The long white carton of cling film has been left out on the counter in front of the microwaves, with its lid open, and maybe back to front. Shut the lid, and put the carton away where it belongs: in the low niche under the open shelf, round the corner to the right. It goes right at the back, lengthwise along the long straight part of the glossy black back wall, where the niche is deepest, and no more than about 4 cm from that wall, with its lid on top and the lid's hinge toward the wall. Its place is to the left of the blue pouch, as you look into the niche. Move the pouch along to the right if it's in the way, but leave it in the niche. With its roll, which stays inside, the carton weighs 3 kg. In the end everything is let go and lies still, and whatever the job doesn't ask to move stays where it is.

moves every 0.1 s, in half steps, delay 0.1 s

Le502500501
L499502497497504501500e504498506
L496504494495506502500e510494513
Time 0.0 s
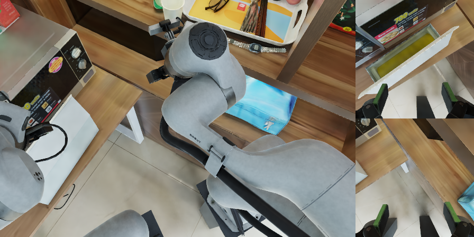C565 R494663367477587544589501545085e582621244 L399665314476588542587500549085e487622191

L493506491490512504500e517490522
L491510485484516506500e526486532
L491512481481520505500e532482543
L490512478478524506500e536478554
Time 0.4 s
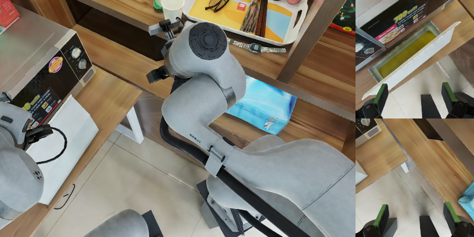C565 R494663367477587544589501545085e582621244 L398667313476589539590506542085e489621194

L488510478476530505500e539474564
L488510478474534504500e538472570
L490510478473538502500e535468577
L491512481473540502500e531466582
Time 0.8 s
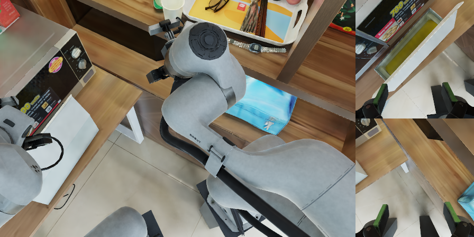C565 R494663367477587544589501545085e582621244 L397670310478592533595512529085e493619200

L492514482472544499500e527466587
L494516484473546497500e523466592
L495516485476548494500e517466594
L496516490477550493500e512466596
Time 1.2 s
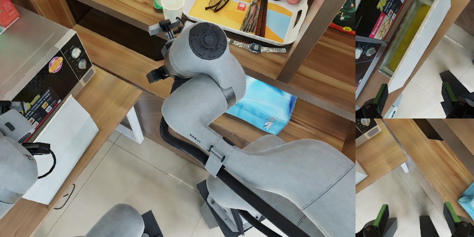C565 R494663367477587544589501545085e582621244 L396673306483595525599516507085e497616211

L497518492480552490500e506468596
L498516495483554489500e500468593
L501516498486554486500e497470592
L502514501491552485500e492472588
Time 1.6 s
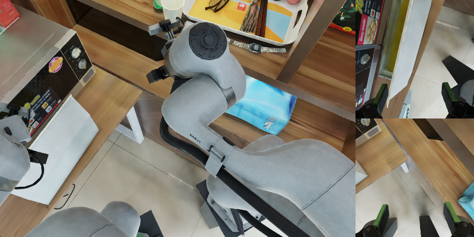C565 R494663367477587544589501545085e582621244 L395677304492598519597512480085e499612222

L503514503493550486500e490476582
L502512505497548486500e486478576
L504510506499546487500e483480571
L503508508501544487500e481482566
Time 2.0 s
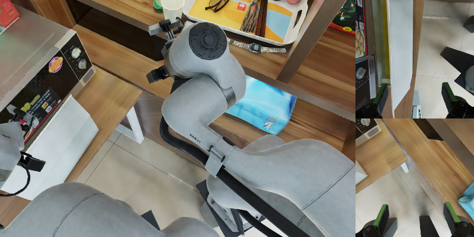C565 R494663367477587544589501545085e582621244 L395681303501599516590506457085e498609233

L503506508501540487500e482484560
L504502510503534488500e480486552
L504500510503528488500e482488544
L504498510504522491500e485490535
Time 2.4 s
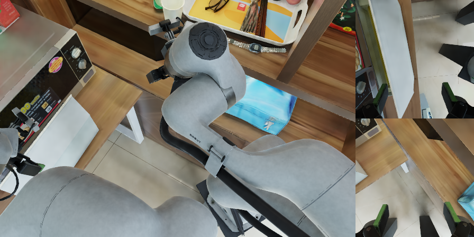C565 R494663367477587544589501545085e582621244 L396683304509598516581502441085e496607240

L503494508503516493500e489494528
L503492508502510494500e494496519
L504492506502508496500
L504490506502506496500
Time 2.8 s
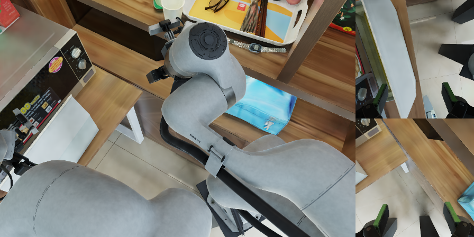C565 R494663367477587544589501545085e582621244 L395684304512598516577501436085e494606243

L505492504
L503492503
L501496503
hold
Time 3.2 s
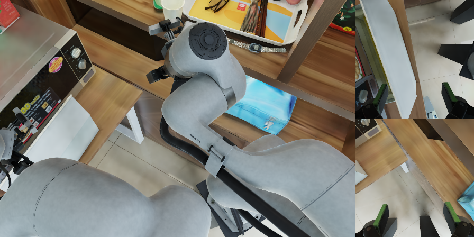C565 R494663367477587544589501545085e582621244 L396683305514598517575500434085e494606244

hold
hold
hold
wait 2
R486526507502504501500 L500520500500498500460
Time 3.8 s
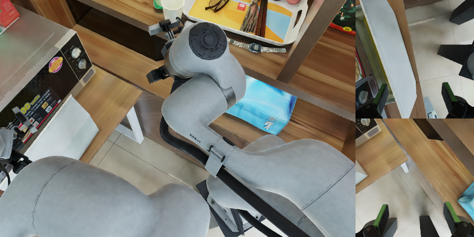C565 R494663367477587544589501545085e582620244 L396683305515598517575500434085e494605244

R475552513506506500500 L497540501500498500460
R464576520508510501500 L496560500499498502460
R458588522509512499500 L491574501499498502460
R458590524509514499500 L489580500500500504460
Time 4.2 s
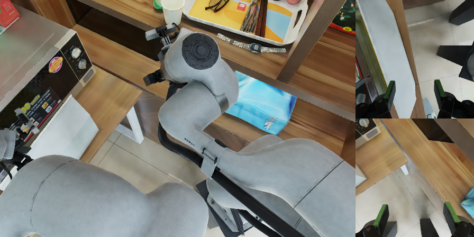C565 R491670368477586546590500544085e580619245 L396687305516597516575499434059e493605245

R461588527510514502500 L489580500500500504460
R462586530510514502500 L476574505500496506460
R463586532510516502500 L464566513499492508464
R461586531509516499500 L454560518498490510473
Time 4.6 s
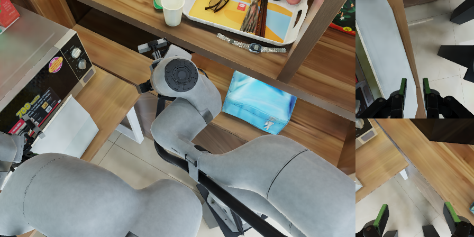C565 R484683371479583551592499539085e572613248 L395697306516598516575499434022e489603246

R461586531509516499500 L439554527496484514482
R458586533509514499500 L433560526493480512491
R458586533511514500500 L428566527489474511500
R458588533509512499500 L430576527489472511500
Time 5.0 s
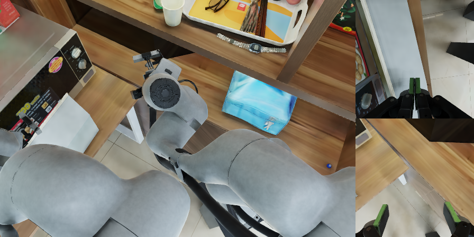C565 R478696374483581557594497533085e558607253 L385701311506598517579506439000e483601250

R460590533509512499500 L433586526486470512500
R461584531508512501500 L439588522485470511500
R469570533505510498500 L457586515485472509500
R500500500500500500500 L500500500500500500500
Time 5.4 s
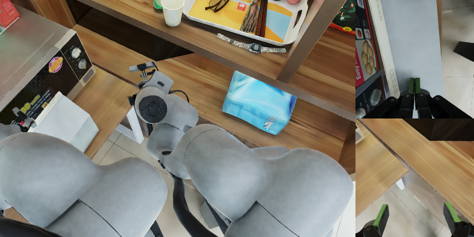C565 R474712378487578562596494527085e539604259 L376706316500599516584509447000e474598254

R500500500500500500500 L500500500500500500500
R498488495 L504482500
R502498494 L503482499
R507498499 L506488500
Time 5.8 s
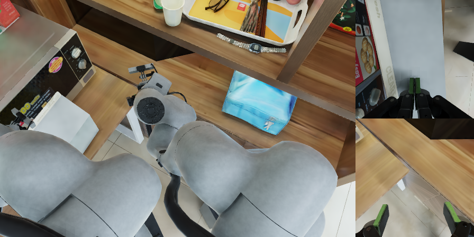C565 R473712378486578561596496527085e536604261 L375707316500599515584508447000e473598255

R506498500 L509490499
R506496500 L509492499
R506496500 L509492499
R506496500 L508492497
R506496502 L508496497
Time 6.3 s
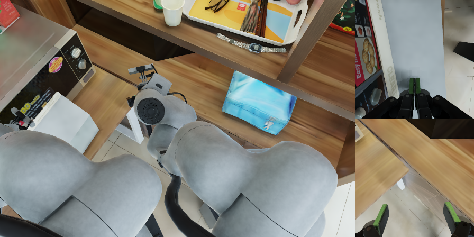C565 R473712378487578561596495527085e536604261 L375706316500599516584508447000e473598255

R504496502 L506500496
R504496502 L504504495
R504496502 L502506494
R502496501 L500504496
